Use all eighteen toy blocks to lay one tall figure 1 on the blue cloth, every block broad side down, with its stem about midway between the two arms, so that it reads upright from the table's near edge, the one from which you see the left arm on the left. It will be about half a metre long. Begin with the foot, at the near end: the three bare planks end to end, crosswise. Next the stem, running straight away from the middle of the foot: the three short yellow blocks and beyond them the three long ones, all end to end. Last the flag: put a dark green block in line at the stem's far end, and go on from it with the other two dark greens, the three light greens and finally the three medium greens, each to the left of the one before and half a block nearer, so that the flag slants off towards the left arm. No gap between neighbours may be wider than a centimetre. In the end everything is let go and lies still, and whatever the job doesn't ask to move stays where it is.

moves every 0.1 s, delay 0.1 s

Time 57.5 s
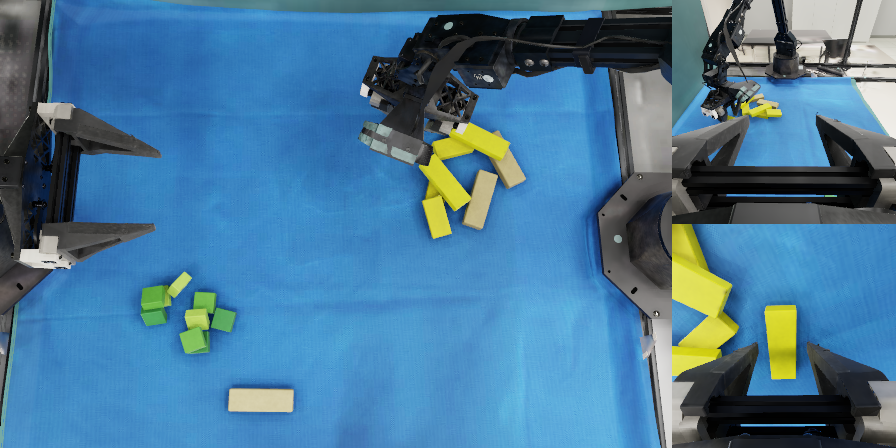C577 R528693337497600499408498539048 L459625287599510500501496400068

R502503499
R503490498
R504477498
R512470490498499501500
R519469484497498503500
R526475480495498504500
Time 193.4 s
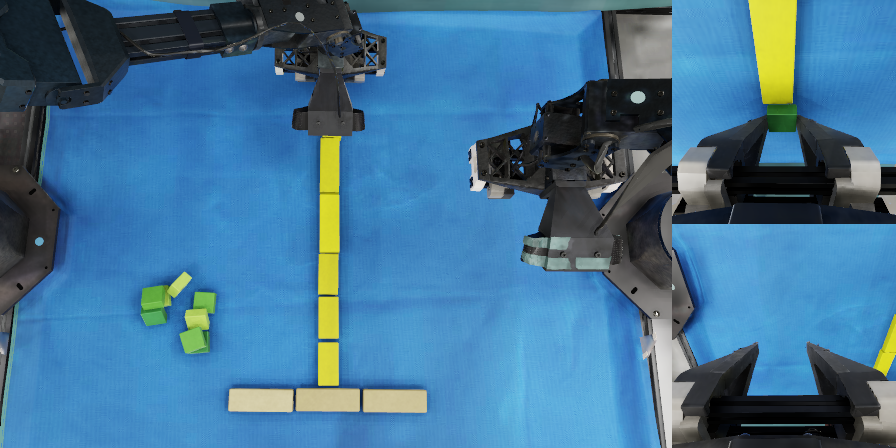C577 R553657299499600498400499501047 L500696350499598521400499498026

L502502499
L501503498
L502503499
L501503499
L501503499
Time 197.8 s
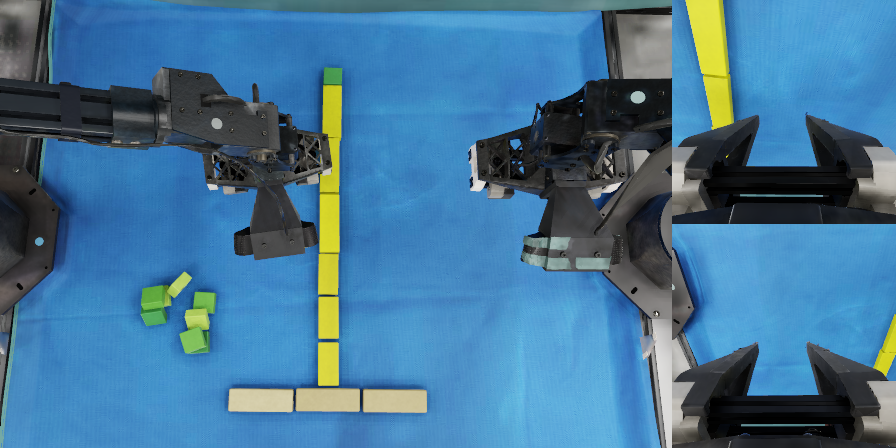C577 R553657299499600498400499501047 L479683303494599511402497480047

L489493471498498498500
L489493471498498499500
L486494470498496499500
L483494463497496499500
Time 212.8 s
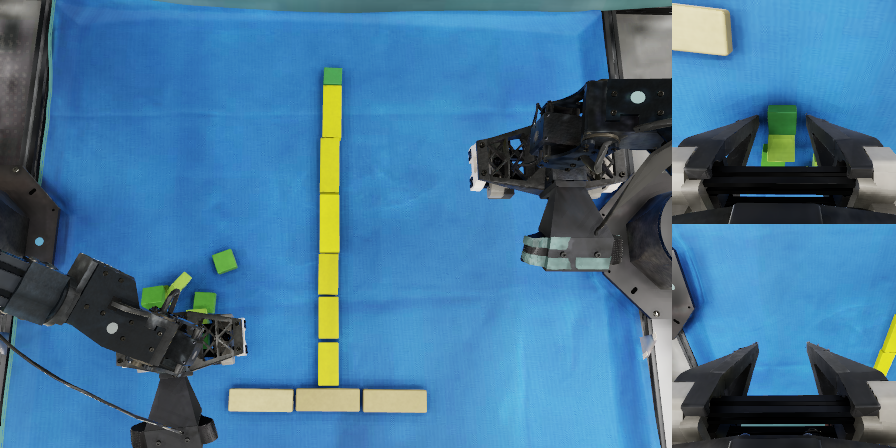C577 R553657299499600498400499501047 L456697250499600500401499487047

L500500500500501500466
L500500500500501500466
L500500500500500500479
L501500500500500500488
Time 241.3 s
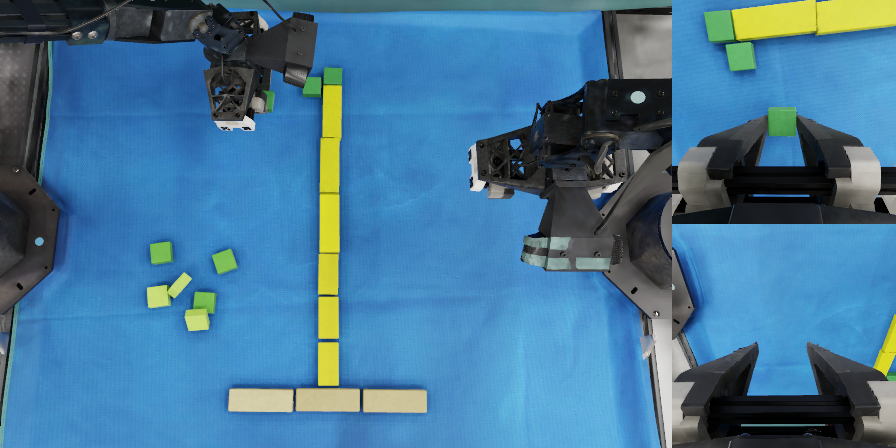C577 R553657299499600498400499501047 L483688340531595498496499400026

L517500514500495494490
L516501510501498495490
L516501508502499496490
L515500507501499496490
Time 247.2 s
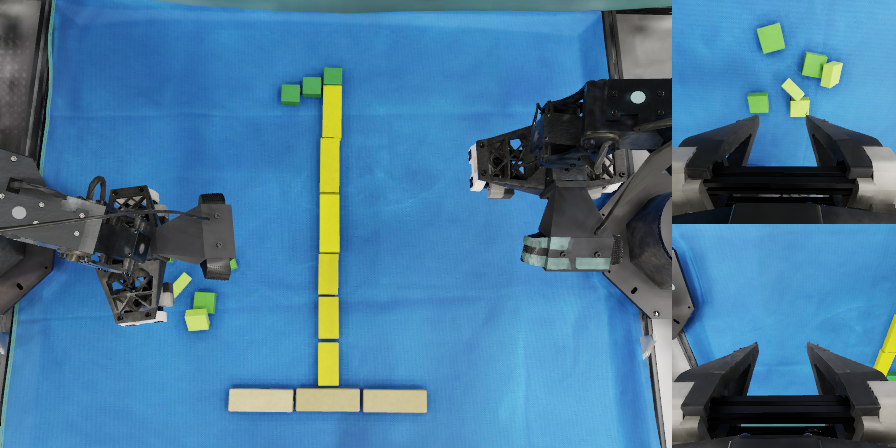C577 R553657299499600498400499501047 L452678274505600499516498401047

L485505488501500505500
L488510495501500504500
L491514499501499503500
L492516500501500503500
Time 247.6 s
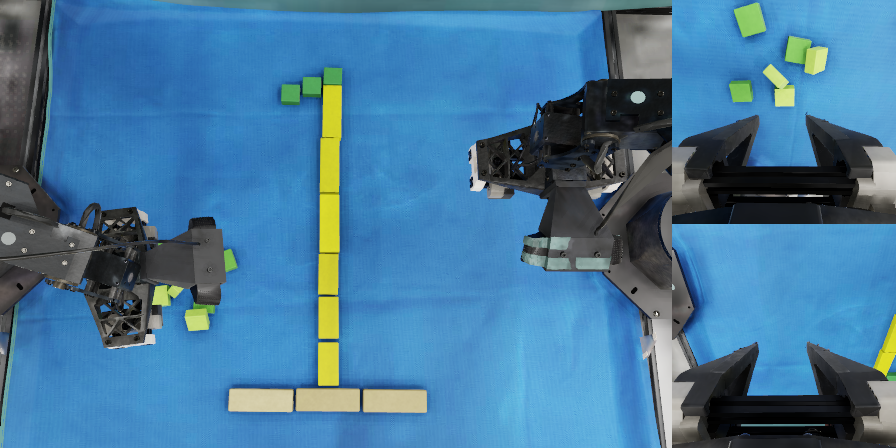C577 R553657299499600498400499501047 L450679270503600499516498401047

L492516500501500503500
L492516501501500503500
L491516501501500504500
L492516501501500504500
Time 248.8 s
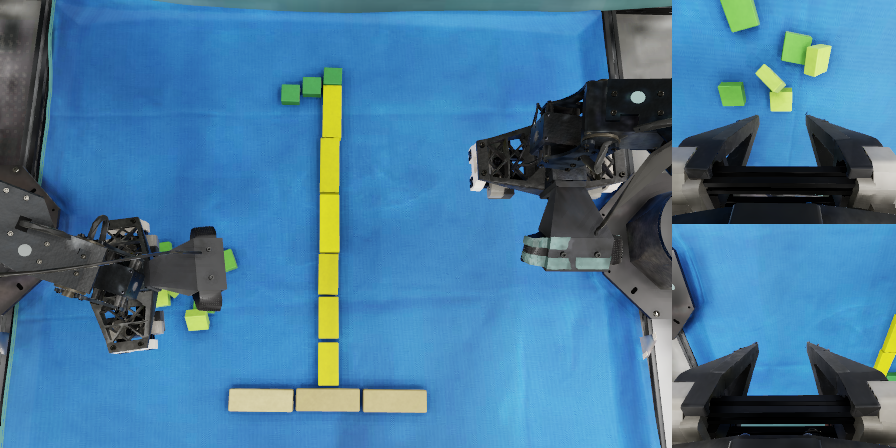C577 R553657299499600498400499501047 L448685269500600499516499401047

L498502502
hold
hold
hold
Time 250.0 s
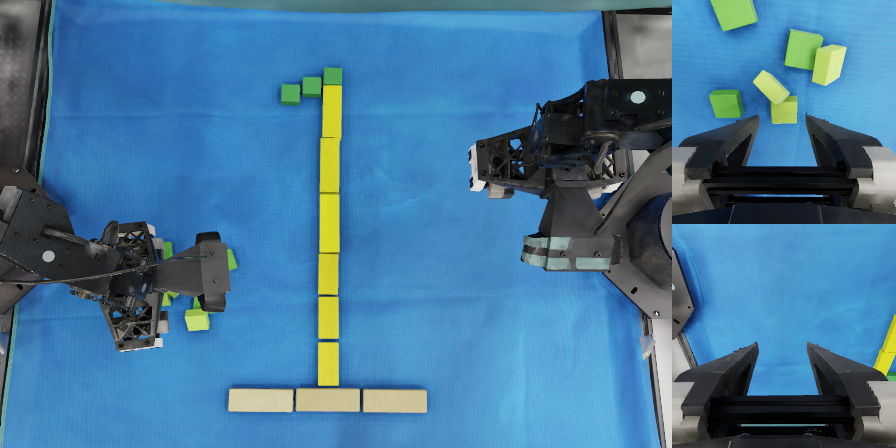C577 R553657299499600498400499501047 L447693270499600499516499401047

L500507500
L501507500
L501508499
L501507500
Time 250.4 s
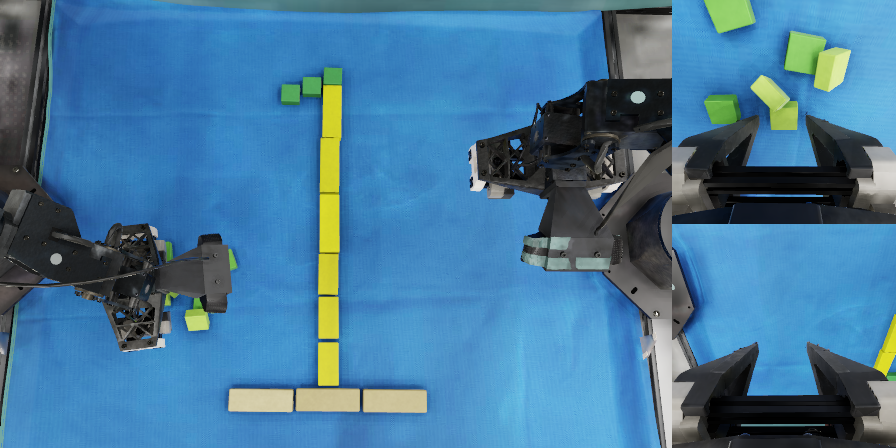C577 R553657299499600498400499501047 L447696270499600499516499401047

L501504500
hold
hold
hold
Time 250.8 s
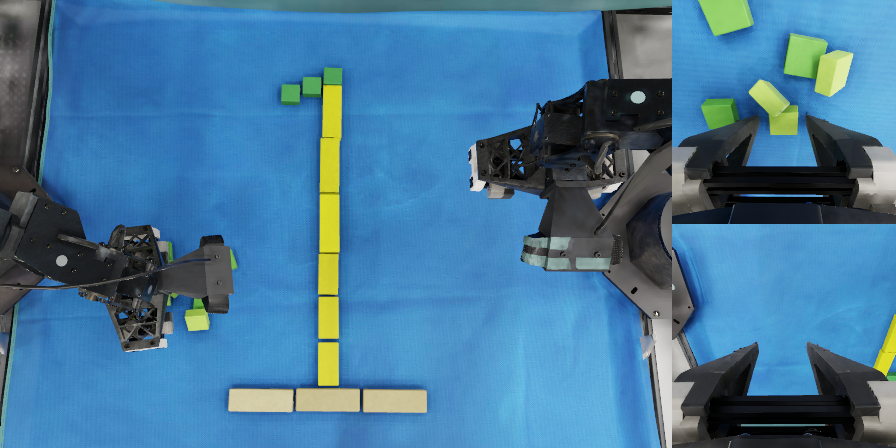C577 R553657299499600498400499501047 L447697270499600499516499401047

hold
L500500499500500499467
L500500500501499499467
L500499500500499499480
L499499499500500500488
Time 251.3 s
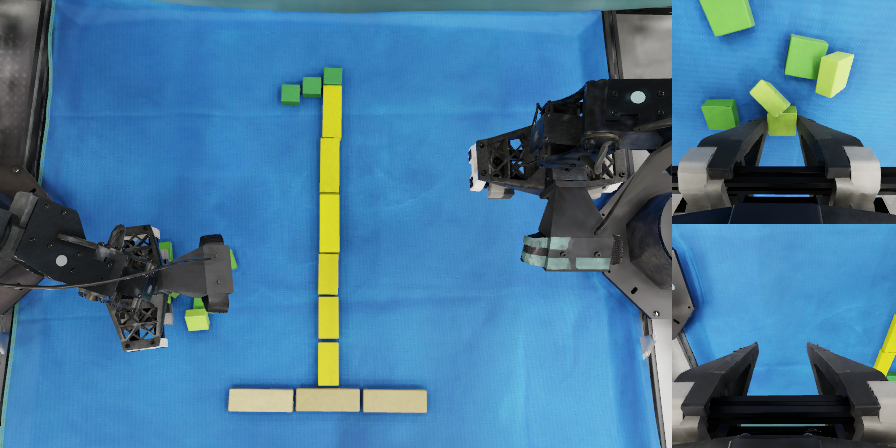C577 R553657299499600498400499501047 L447697270500600499517499401026

L500499499500500500488
L499499499500500500488
L493487499
L486475500
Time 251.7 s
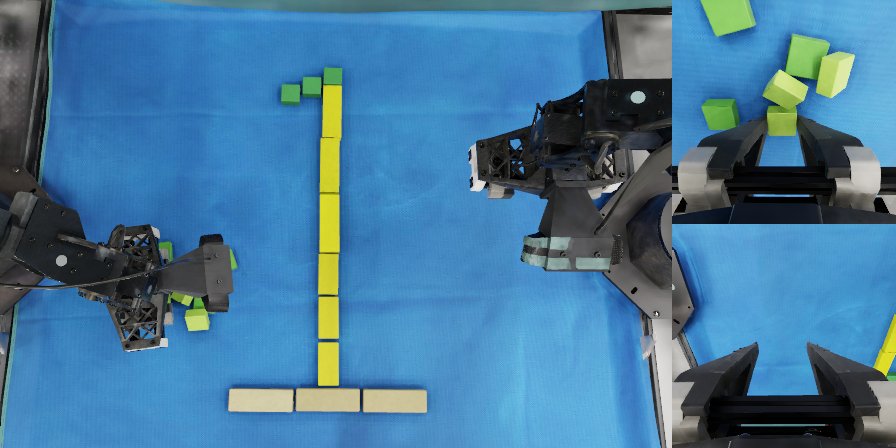C577 R553657299499600498400499501047 L447696270499600500517500401026

L492465516500501499490
L498462532500502499490
L509474541500501500490
L517486541500501499490
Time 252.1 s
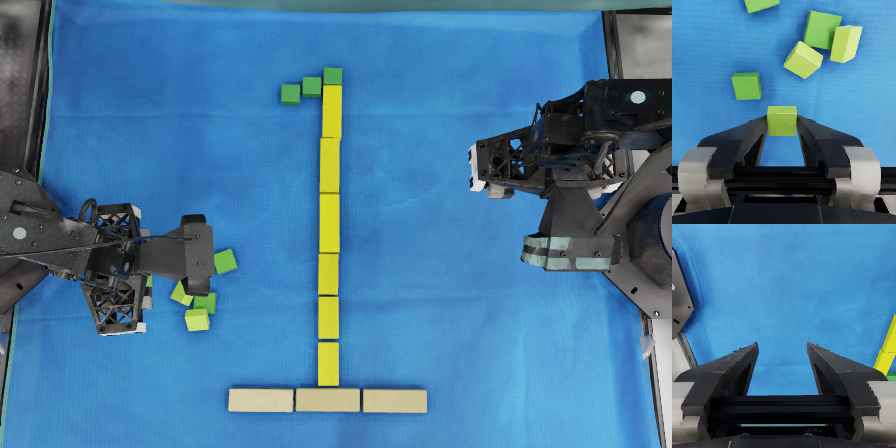C577 R553657299499600498400499501047 L444686278498600500514500401026

L524492538
L520495528
L521497528500501499490
L523498531
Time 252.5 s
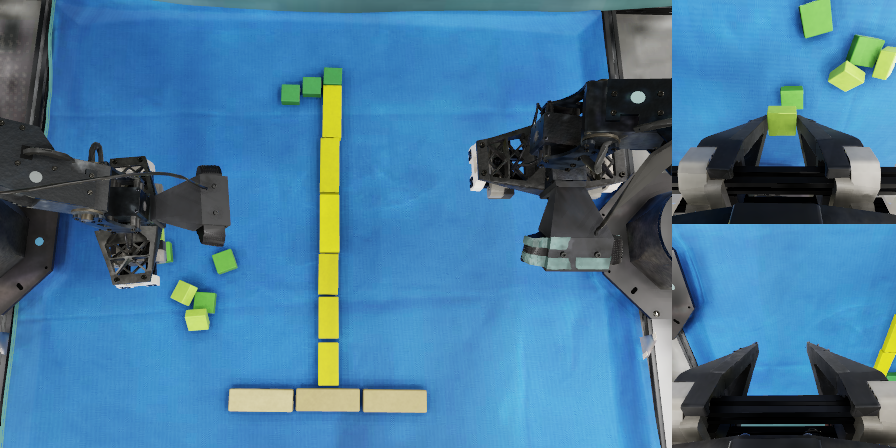C577 R553657299499600498400499501047 L449684289499600499512499401026

L526498537500501499490
L521497529
L521498529
L523498532501502499490
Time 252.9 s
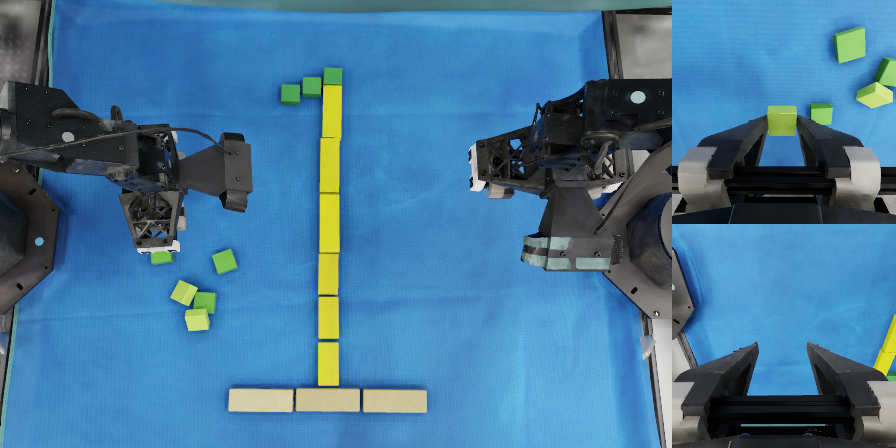C577 R553657299499600498400499501047 L454685299498600499510499401026

L526498539
L521497531
L521497531500501499490
L523498533
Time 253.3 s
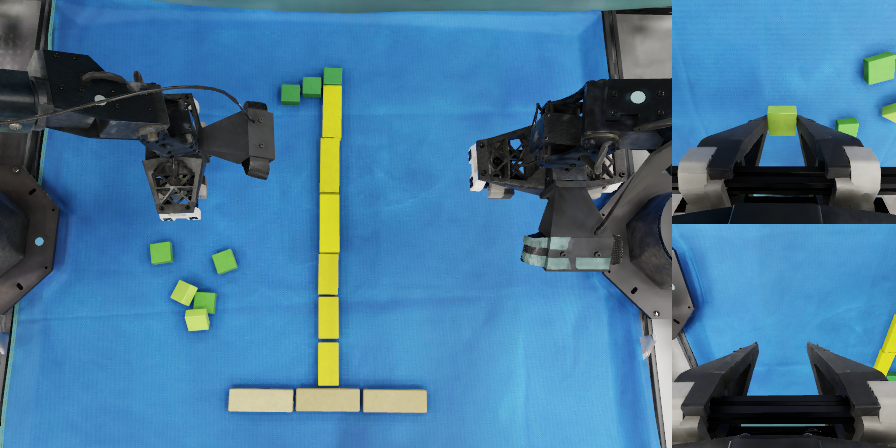C577 R553657299499600498400499501047 L460685309498600499508499400026

L526497539500501498490
L520497531
L520497531501501498490
L523497535
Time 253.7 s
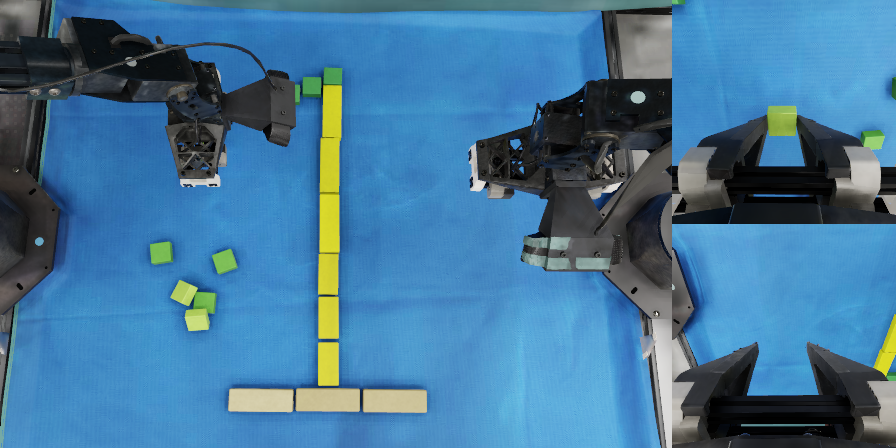C577 R553657299499600498400499501047 L465685320498600499506499400026

L526497540501502498490
L521496532
L521501530
L524504530501501498490
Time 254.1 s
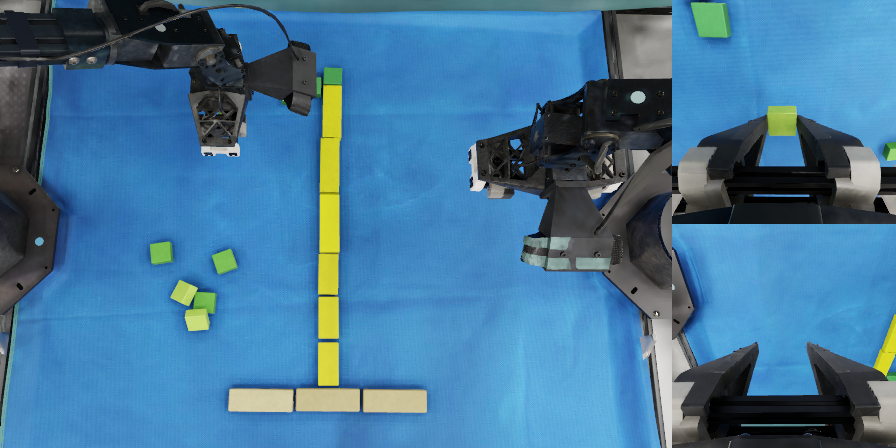C577 R553657299499600498400499501047 L471686330498600499504499400026

L524505532501501498490
L522504529
L516500520
L514502513501501498490
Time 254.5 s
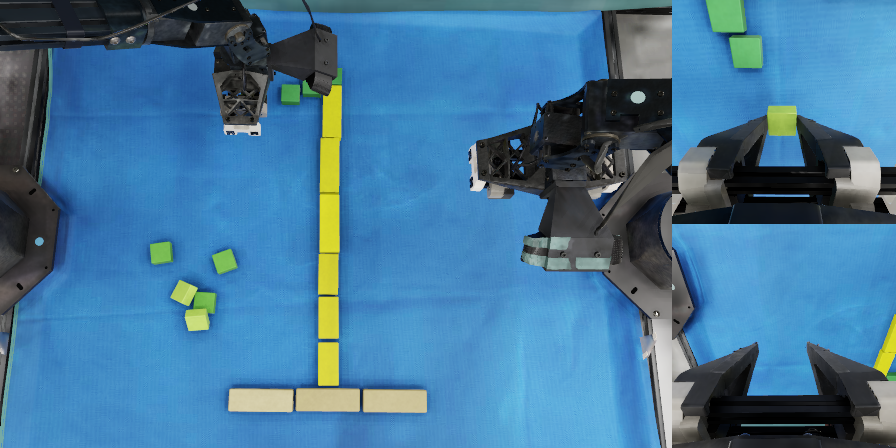C577 R553657299499600498400499501047 L477690338498600498504498400026

L513504510
L513505509
L513503508
L512502507
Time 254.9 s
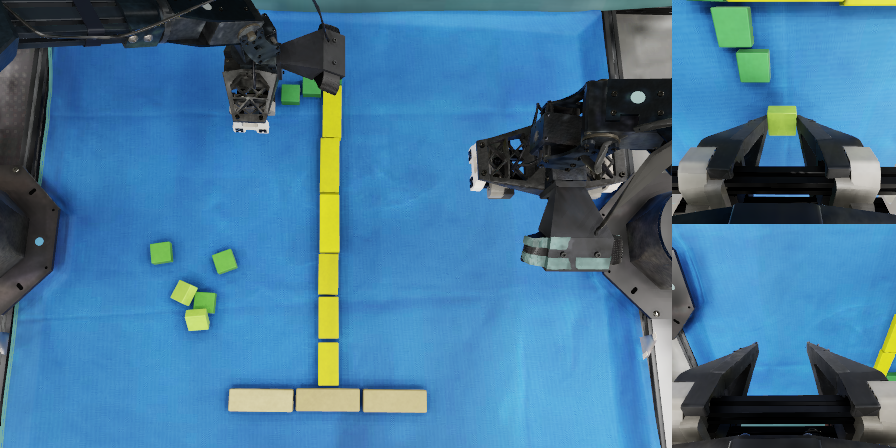C577 R553657299499600498400499501047 L479694339497600498503498400026

L512502507
L512501507
L512501506
L511498506
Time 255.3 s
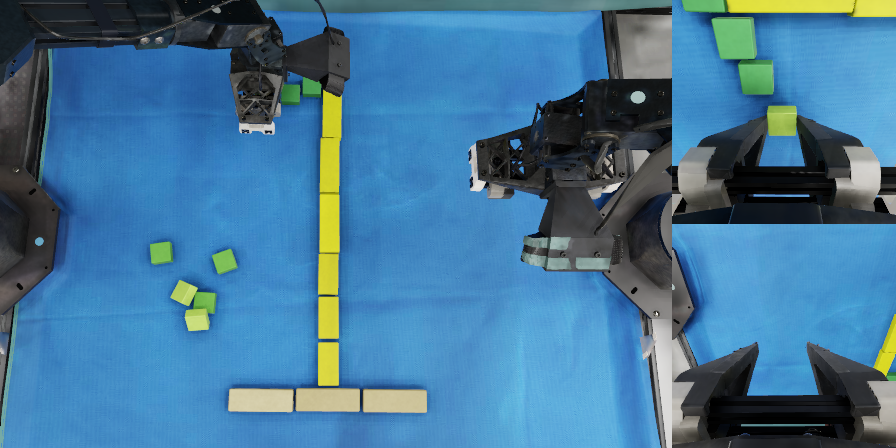C577 R553657299499600498400499501047 L480696340497600498503498400026

L509496506
L509495505
L509494504
L508493504
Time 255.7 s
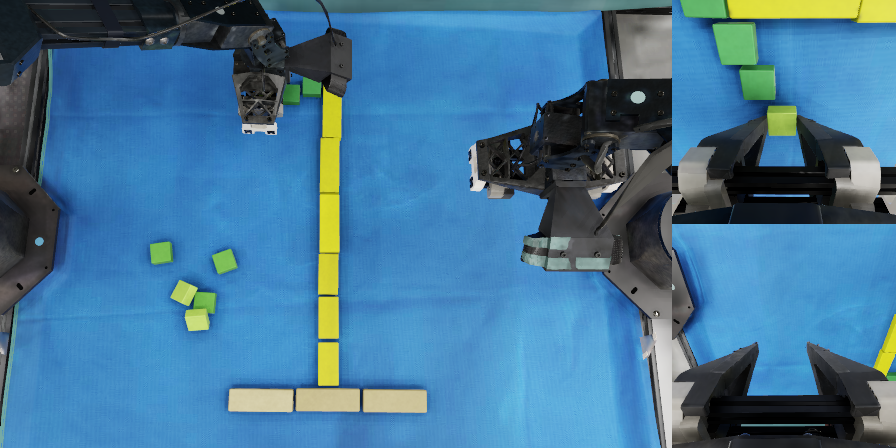C577 R553657299499600498400499501047 L481697340498600498503498400026

L505495503
L504496502
L503497501
L502498501
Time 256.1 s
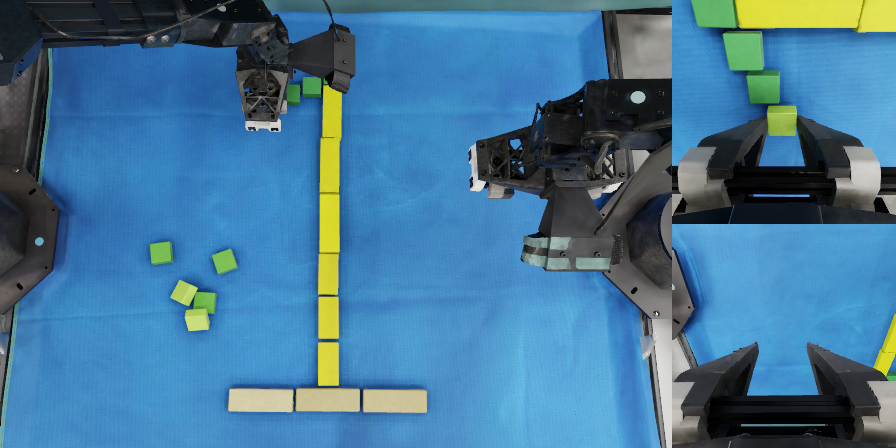C577 R553657299499600498400499501047 L482696341499600499503499400026

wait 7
L499501502
L500503503
L500505502
L499506502
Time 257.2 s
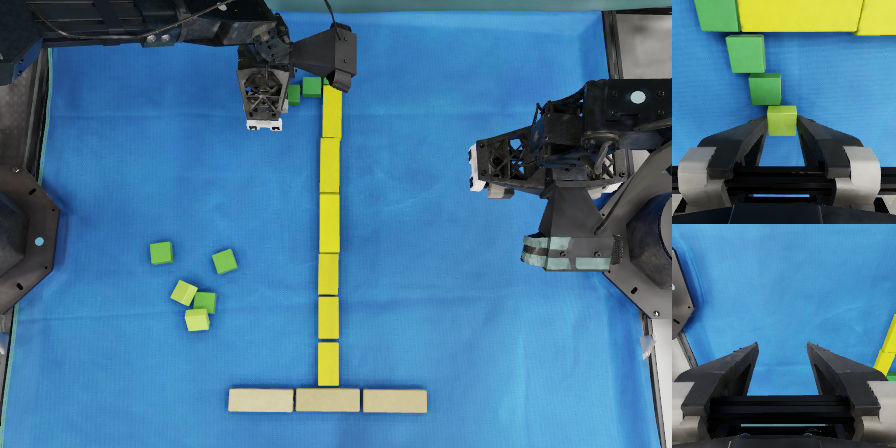C577 R553657299499600498400499501047 L483695341500600499502499400026

L499505502500499500522
L498505501500499501522
L498504501499499500516
L497504501
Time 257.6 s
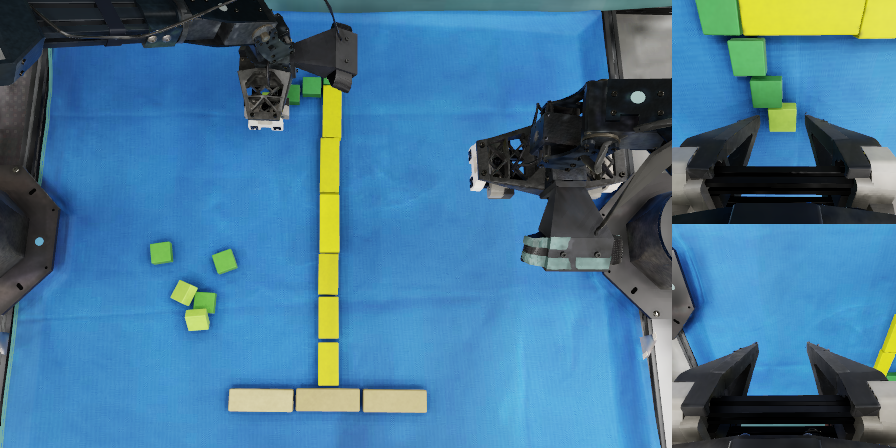C577 R553657299499600498400499501047 L483696342500600500502500400047

L497504501
L497503501
L498502499
L497490499
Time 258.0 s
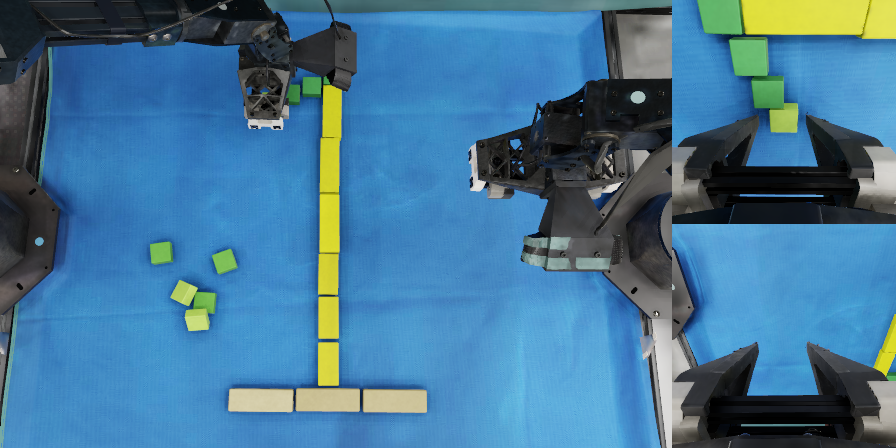C577 R553657299499600498400499501047 L483696342500600499503499400047

L497478497
L493471486500502499500
L491467476500504496500
L489472471500505495500
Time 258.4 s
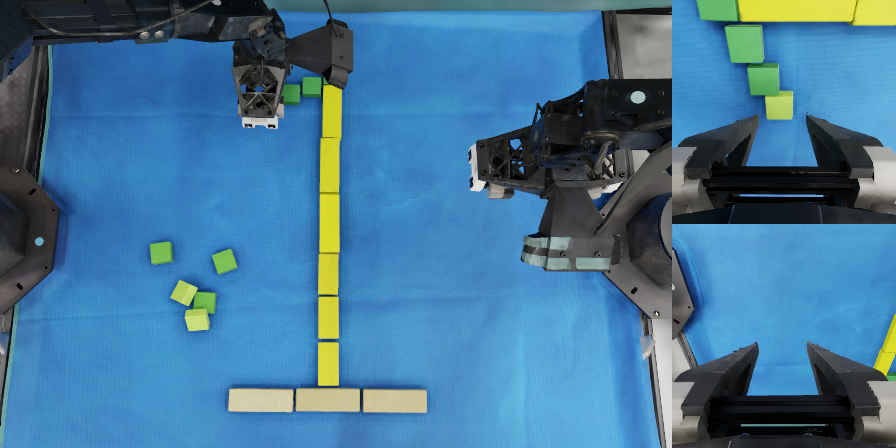C577 R553657299499600498400499501047 L480691339500600498502498400047

L488481464500507495500
L485486461499507495500
L484490459499507495500
L484490459499508495500
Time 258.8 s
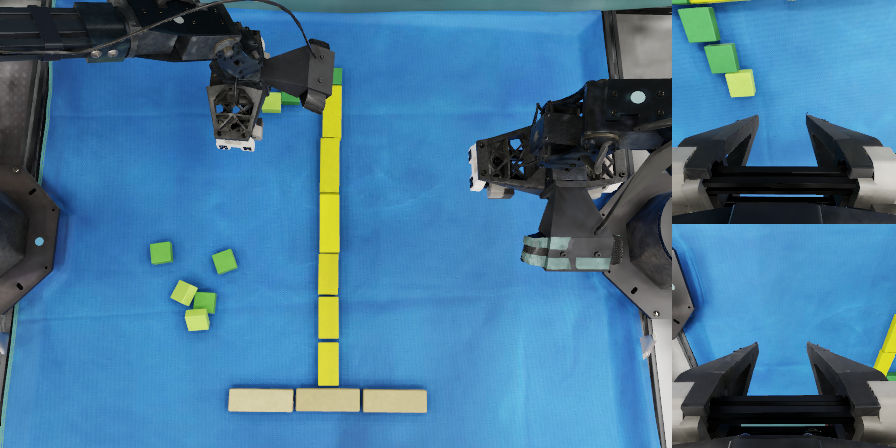C577 R553657299499600498400499501047 L475686327504600497495497400047

L483492459499508496500
L482493459499507496500
L482494459499507496500
L482494459498507495500
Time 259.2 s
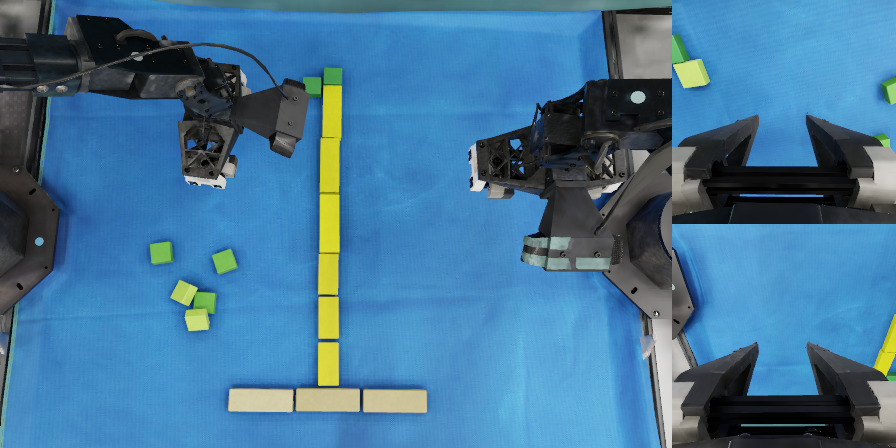C577 R553657299499600498400499501047 L470683313509599495486496401047

L482495459498507496500
L481496460498507496500
L481497459499508496500
L481496460499507496500
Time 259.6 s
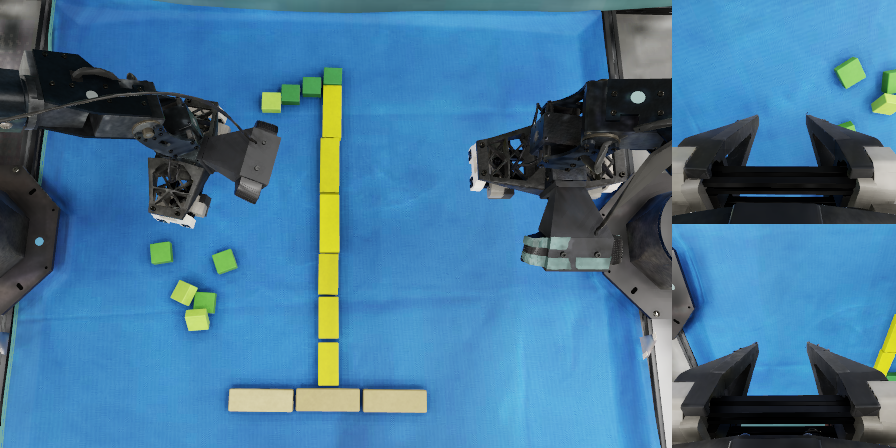C577 R553657299499600498400499501047 L464681299514599492477496403047

L480497459498507497500
L480497459498507497500
L480498460498507497500
L481501461498506497500
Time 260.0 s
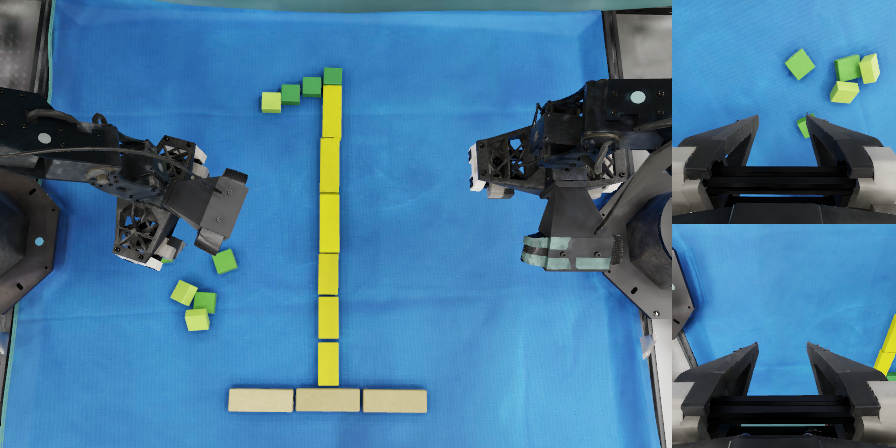C577 R553657299499600498400499501047 L458679286518598490469496405047

L483503464498506497500
L485504469499505498500
L487505475499504499500
L490504483499503499500
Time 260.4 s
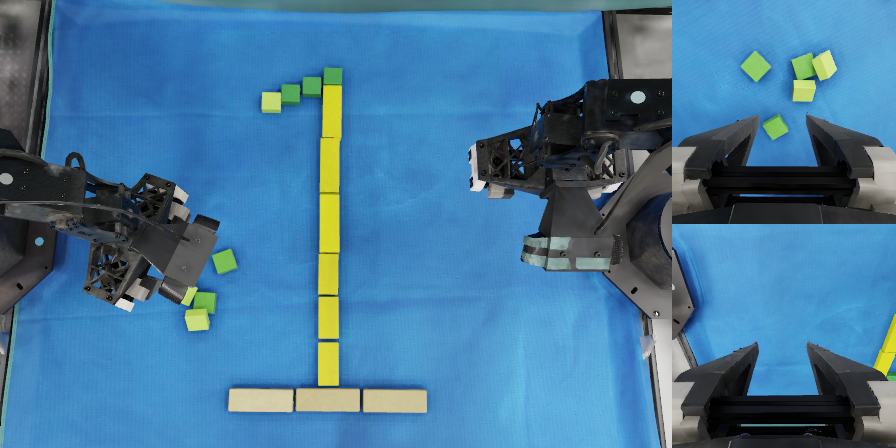C577 R553657299499600498400499501047 L454679274521597487463495407047

L494508490
L497512493
L498514494
L497515494
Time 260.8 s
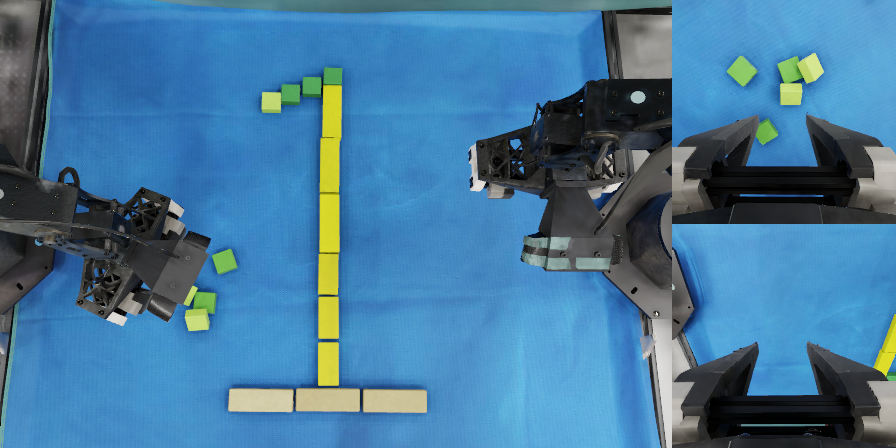C577 R553657299499600498400499501047 L453680272523596486462496408047

L496514495500501502500
L496514495
L496514495
L495514496
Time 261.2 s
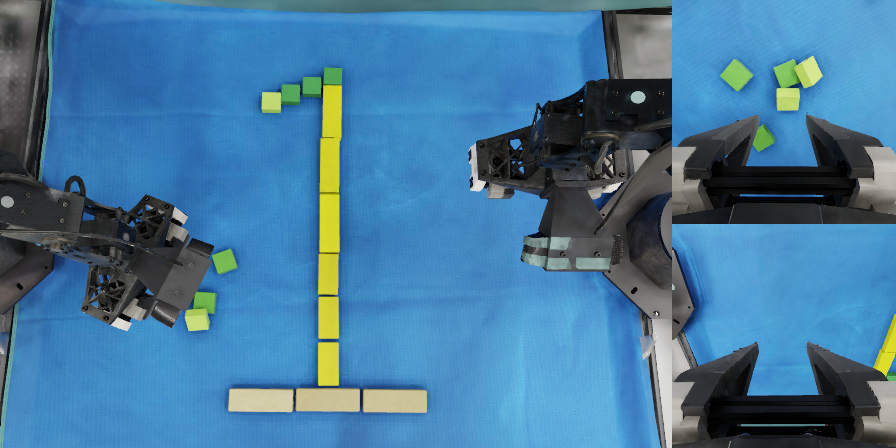C577 R553657299499600498400499501047 L454683271523596486461496408047

L496510497
L495508498
L495507498
L495506498
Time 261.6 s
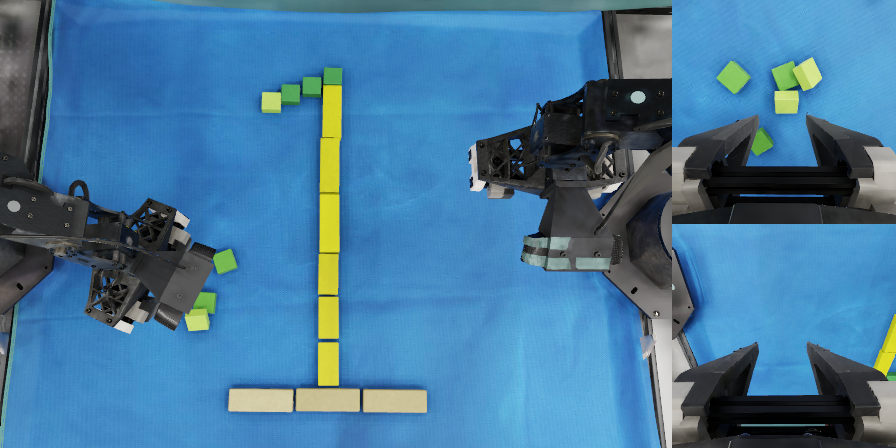C577 R553657299499600498400499501047 L454684270523596486461496408047

L495506499
L496505499
L498503499
L498502500
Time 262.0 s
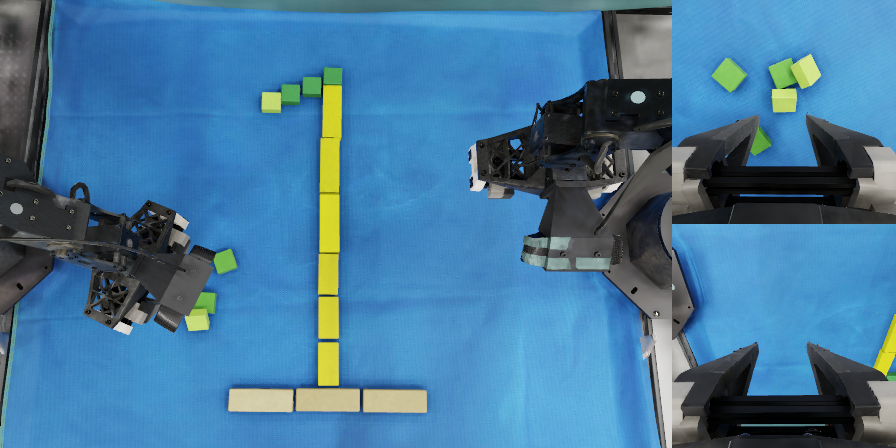C577 R553657299499600498400499501047 L453686270522597486461495408047

hold
hold
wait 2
L502506499
L503511498501500500500
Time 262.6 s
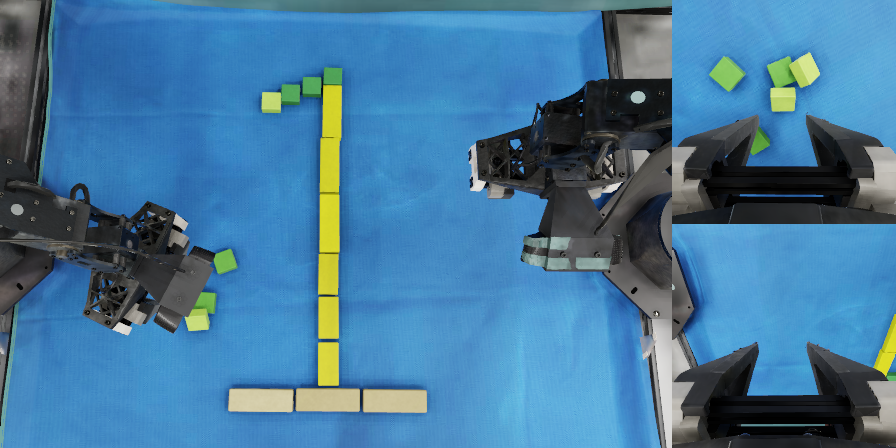C577 R553657299499600498400499501047 L453686270521597486461495408047

L502510499
L501510498
L501510499
L501510499
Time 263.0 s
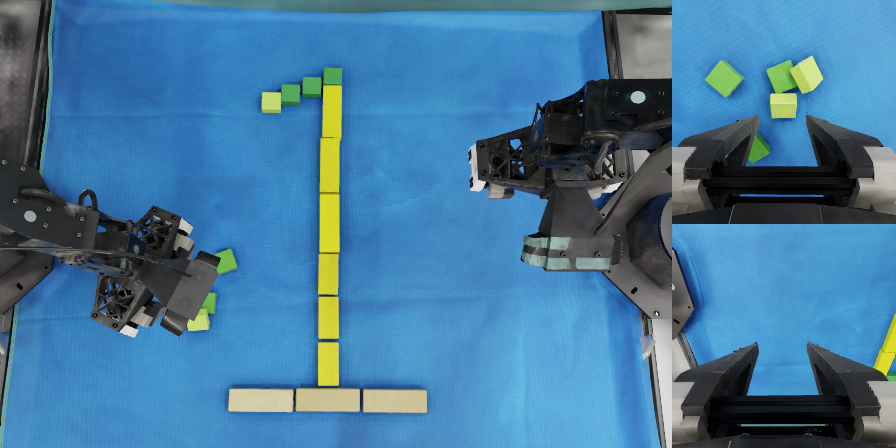C577 R553657299499600498400499501047 L454690269521597487461496408047

L501509498
L501506498
L501506498
L502507499
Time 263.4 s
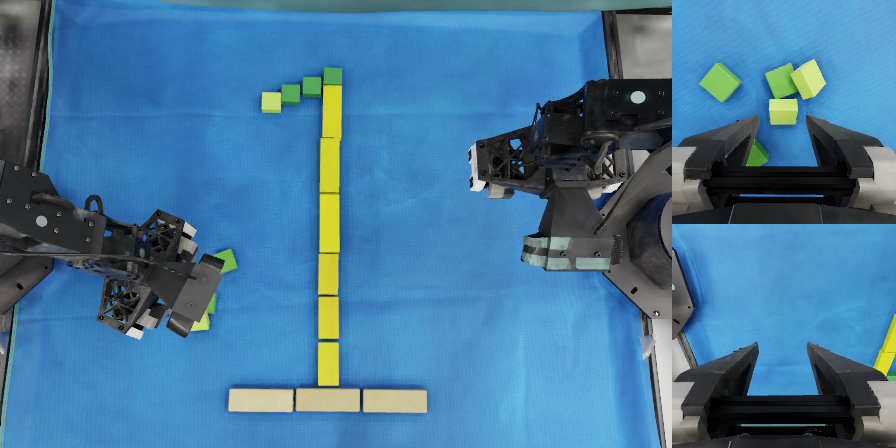C577 R553657299499600498400499501047 L454693269521597487462496408047

L502506499
L501504499
hold
hold
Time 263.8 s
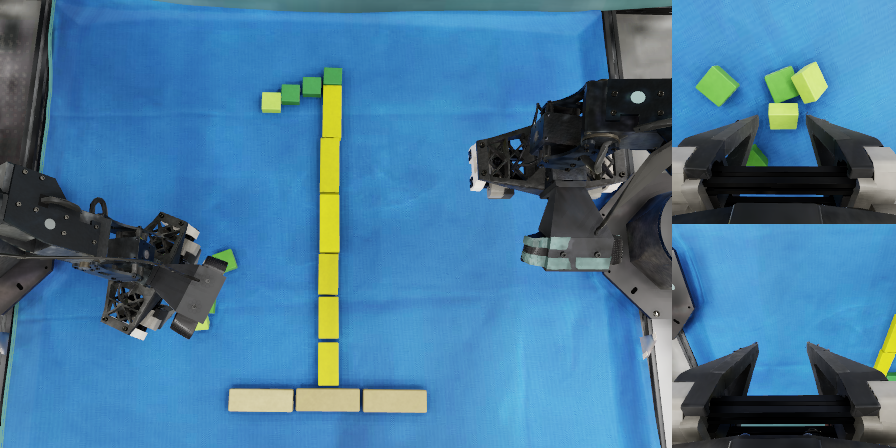C577 R553657299499600498400499501047 L455694269521597487462496408047

hold
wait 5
L500499500501500500466
L499499500501500500466
L500500500500500500479
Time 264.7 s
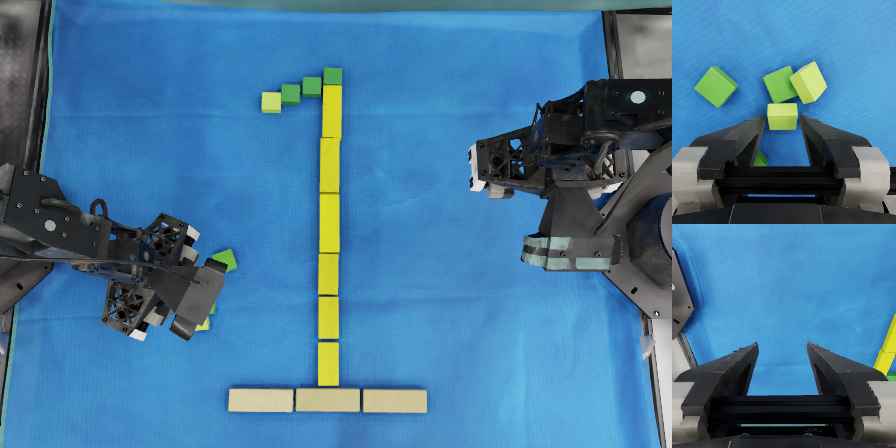C577 R553657299499600498400499501047 L454694269521597487460497408026

L500500500500500500488
L500500500500500500488
L500500500500500500488
L500486501
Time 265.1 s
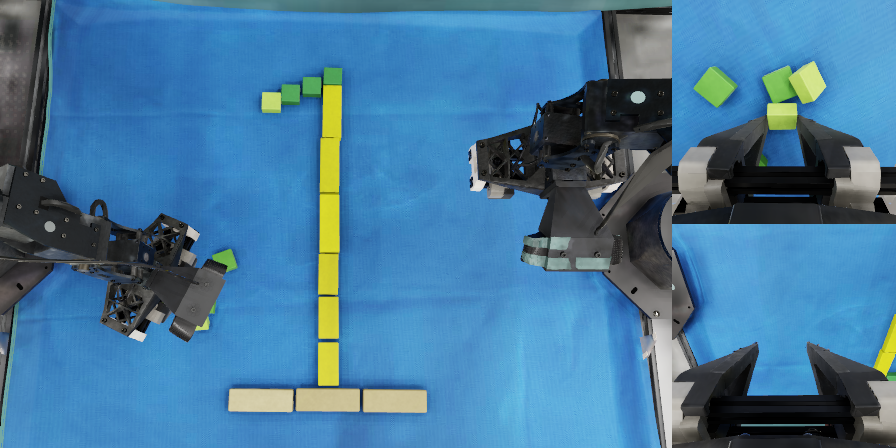C577 R553657299499600498400499501047 L454694269521597487460496408026

L501473503
L506470516501497503490
L511474529502494506490
L513479537502492508490
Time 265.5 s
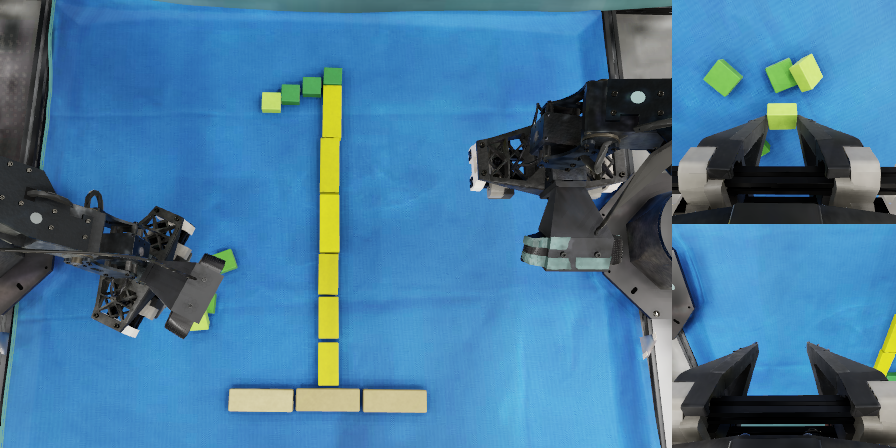C577 R553657299499600498400499501047 L454688273515598489462495408026

L513484540503492508490
L513491542503493509490
L513496543503494510490
L510497531502495507490
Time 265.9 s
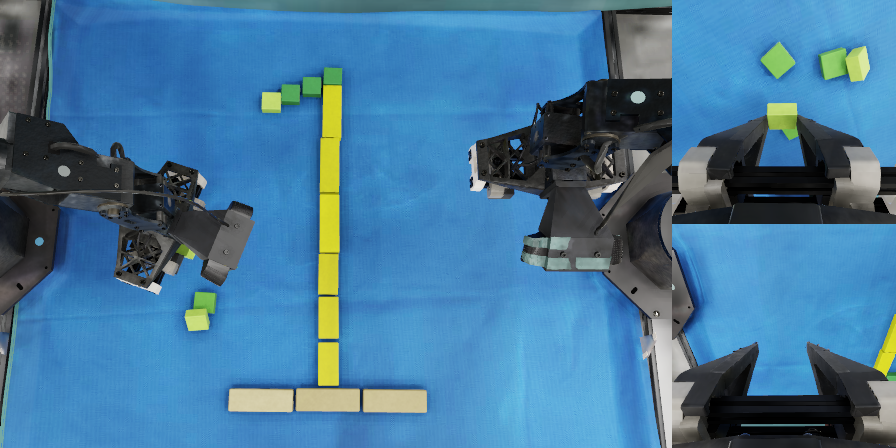C577 R553657299499600498400499501047 L458685287504600493472494404026

L510497531502495507490
L510497534502495508490
L512497542503493509490
L509497532502495506490
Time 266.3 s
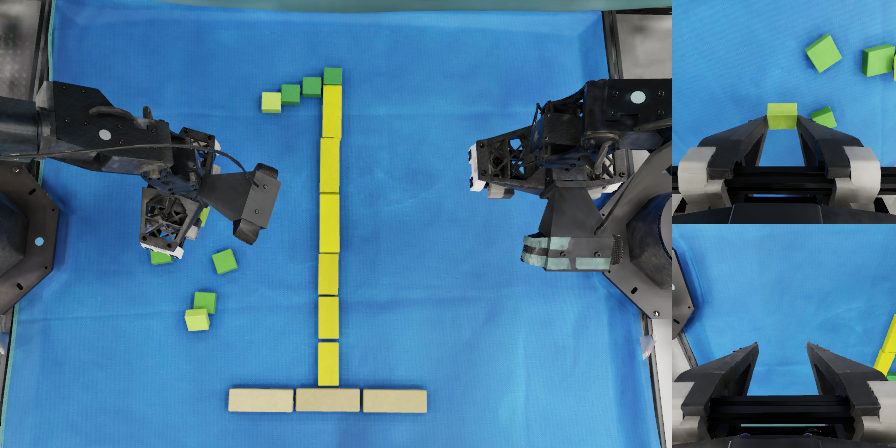C577 R553657299499600498400499501047 L460686298494600495479494402026

L509497532502495506490
L511496536503495508490
L512496543503494509490
L509497532503495506490
